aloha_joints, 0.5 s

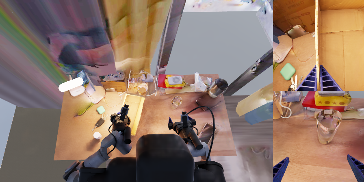R joints 23 -11 7 -135 -12 49 -93, 346 -217 125, 81 12 -57, 14 -99 -1, 103. L joints -9 31 -41 -132 -20 81 57, 384 149 147, 78 2 -62, -21 -93 -30, 7. Camera 67 40 1239, 39 1 -92, -2 -100 -2
[-0.159, 0.542, -0.720, -2.302, -0.343, 1.411, 0.988, 0.07, 0.410, -0.193, 0.120, -2.353, -0.210, 0.849, -1.628, 1.00]

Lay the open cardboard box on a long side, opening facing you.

[-0.294, 0.611, -0.920, -2.207, -0.566, 1.232, 1.164, 0.00, 0.410, -0.193, 0.120, -2.353, -0.210, 0.849, -1.628, 1.00]
